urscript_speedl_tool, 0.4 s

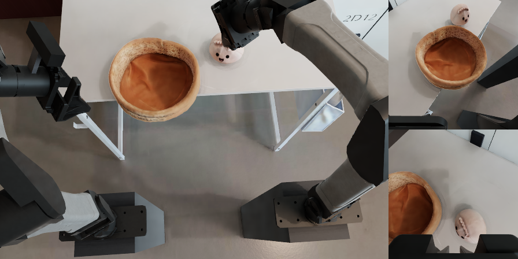R 77 640 417, -41 80 44, 78 5 63, 17. L -258 644 282, 62 71 33, 58 -12 -81, 74. Camera 789, 0 95 31, 100 0 0

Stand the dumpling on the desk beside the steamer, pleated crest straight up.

speedl(in_tool([0.014, 0.041, 0.043, -0.54, -0.29, 0.92]), a=5) # right
rq_move(255) # right
speedl(in_tool([0.000, 0.000, 0.000, 0.00, 0.00, 0.00]), a=5) # left
rq_move(0) # left
